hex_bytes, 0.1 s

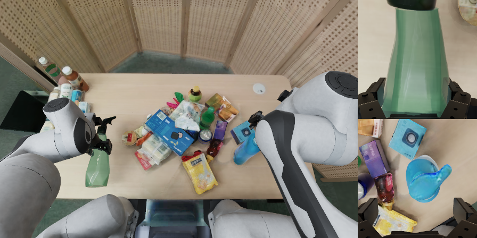R 302 603 174, 0 100 0, 82 0 -58, 85. L -344 777 139, 3 97 -25, 100 0 9, 63. Camera 902, 0 93 36, 100 0 0

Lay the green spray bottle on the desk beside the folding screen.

80382580580080080000479A7028C07F07F57C5B8B
